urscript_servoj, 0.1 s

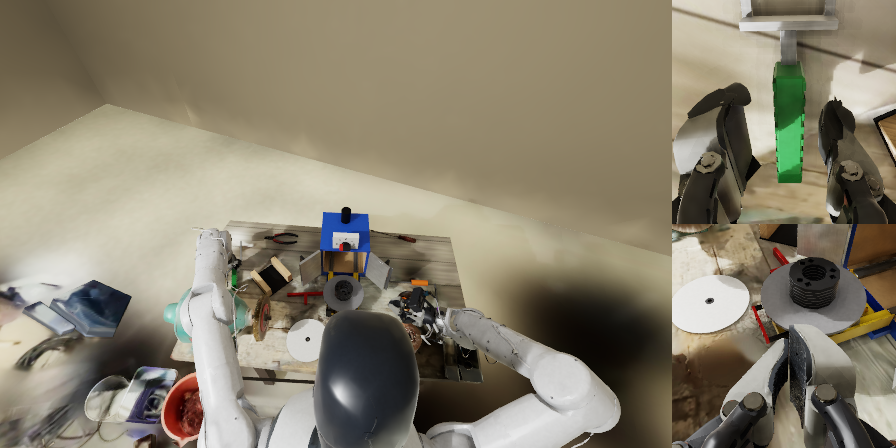R joints 72 -53 -94 -117 -3 -31 -46, 401 -130 201, 32 92 -21, 95 -33 0, 0. L joints -25 -63 86 -36 -79 -5 -61, 569 494 43, 17 5 -99, 30 -96 0, 38. Camera -42 31 1106, 65 4 -76, 9 -100 2
servoj([1.2592, -0.9166, -1.6399, -2.0420, -0.0597, -0.5397, -0.8080]) # right
rq_move(255) # right
servoj([-0.4394, -1.1029, 1.5032, -0.6219, -1.3771, -0.0905, -1.0649]) # left
rq_move(174) # left

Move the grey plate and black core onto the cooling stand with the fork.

servoj([-0.4155, -1.1058, 1.4974, -0.6023, -1.3802, -0.0948, -1.0584]) # left
rq_move(175) # left
